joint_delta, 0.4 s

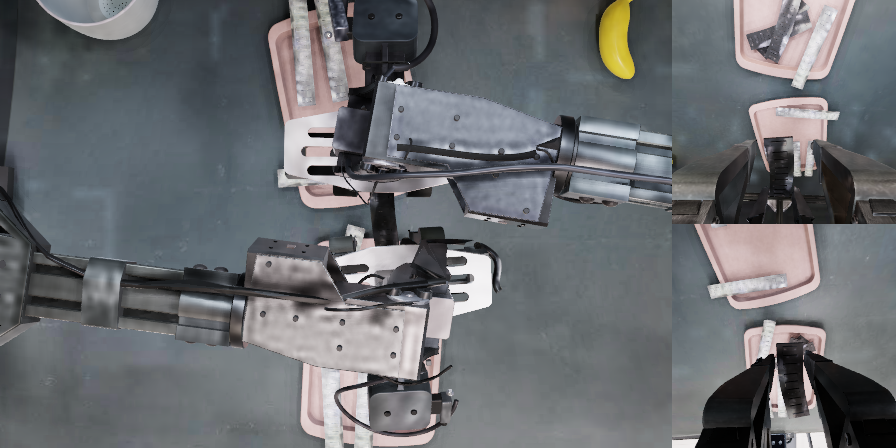R joints -9 18 -15 0 87 81, 68 -28 182, 0 -1 -100, -1 -100 1, 21. L joints -5 33 -34 16 95 78, 7 -31 170, 27 4 -96, -10 99 1, 46. Camera -8 -11 854, 5 3 -100, 2 -100 -3

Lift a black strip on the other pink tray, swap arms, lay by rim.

R500500500500500500493 L502498501501499501497
